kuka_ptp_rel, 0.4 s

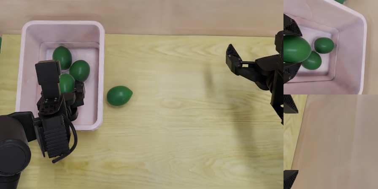R joints 0 -18 -9 -142 -48 83 -23, 477 -228 190, 79 12 -60, 16 -99 1, 108. L joints 4 31 -4 -129 88 64 71, 406 241 93, 59 8 -81, 8 -100 -3, 56. Camera 178 50 971, 22 -1 -98, -4 -100 0

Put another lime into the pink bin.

L: PTP_REL {A1 -0.79, A2 0.58, A3 -0.68, A4 4.92, A5 -2.08, A6 -0.03, A7 -3.61}
L: GRIP(37.2)
